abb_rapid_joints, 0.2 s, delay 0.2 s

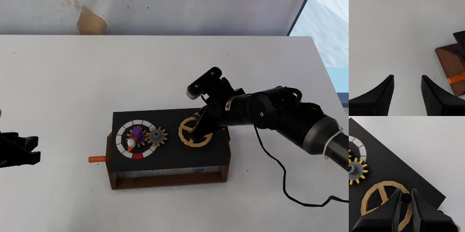R joints 33 87 -59 15 33 -24, 320 -77 171, 43 39 -81, 69 -73 2, 14. L joints 30 53 -35 -38 51 59, 241 311 197, 64 -15 -75, -22 -98 0, 39. Camera 2 4 683, 52 -3 -85, -2 -100 2
T_ROB_R: MoveAbsJ [32.7,86.5,-58.7,15.3,32.8,-23.9], vmax, fine, tool0;
T_ROB_R: g_MoveTo 13.8;
T_ROB_L: MoveAbsJ [29.7,53.0,-35.3,-37.8,50.6,59.4], vmax, fine, tool0;
T_ROB_L: g_MoveTo 39.3;

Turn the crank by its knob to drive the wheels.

T_ROB_R: MoveAbsJ [33.7,87.4,-59.6,14.0,32.6,-21.9], vmax, fine, tool0;
T_ROB_R: g_MoveTo 7.9;
T_ROB_L: g_MoveTo 40.5;
